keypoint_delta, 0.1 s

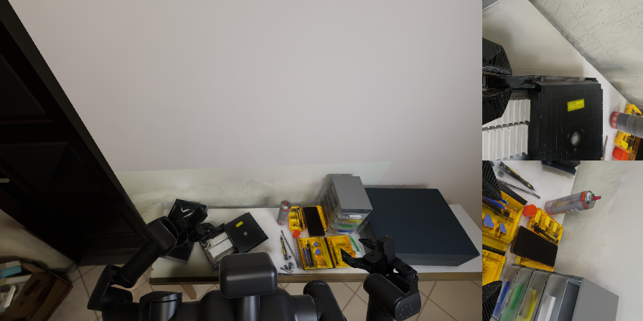R 450 951 390, -34 58 74, 91 1 41, 95. L -125 1087 507, 56 74 37, 55 0 -84, 16. Camera 1156, 0 74 67, 100 0 0

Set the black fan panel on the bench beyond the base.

L499491500492501513508501487
